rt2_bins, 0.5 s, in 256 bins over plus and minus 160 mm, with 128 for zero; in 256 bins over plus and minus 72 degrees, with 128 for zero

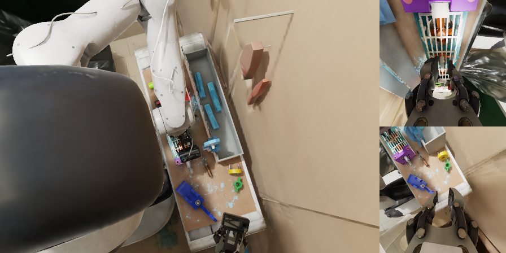R 306 -219 160, 31 57 -76, 88 -48 0, 25. L 211 116 60, -1 1 -100, -100 -9 1, 17. Camera 216 -62 1056, 5 18 -98, 97 -25 0

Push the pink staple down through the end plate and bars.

0 128 128 128 128 128 128 200 99 190 157 129 134 180 141
